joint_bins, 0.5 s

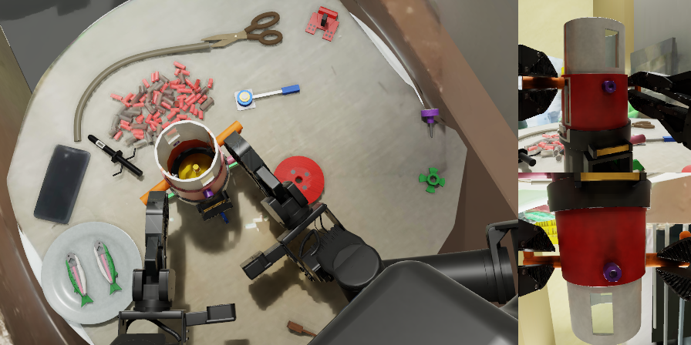R joints 7 -21 54 -93 61 48 -46, 399 -93 156, 97 7 24, -24 -2 97, 16. L joints -67 45 -135 -118 -7 48 61, 392 57 159, 79 -61 -1, 0 2 -100, 16. Camera 182 20 1005, 17 -13 -98, -61 -79 0

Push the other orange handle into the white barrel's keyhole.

132 147 127 134 131 147 123 0 110 131 115 142 116 94 123 0
